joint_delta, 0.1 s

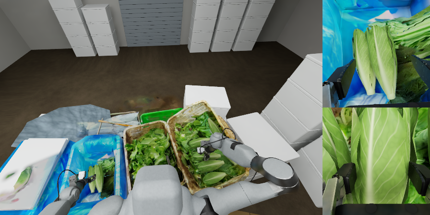R joints -82 -31 30 113 40 -18 -49, 375 -352 526, 11 8 -99, 99 -5 10, 67. L joints 8 34 67 -121 -93 9 -3, 276 547 476, 57 10 -82, 18 -98 0, 79. Camera -78 -18 1616, 68 -1 -73, -4 -100 -2

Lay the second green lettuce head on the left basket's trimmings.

R518495500501506499483493 L500500500500500500500501
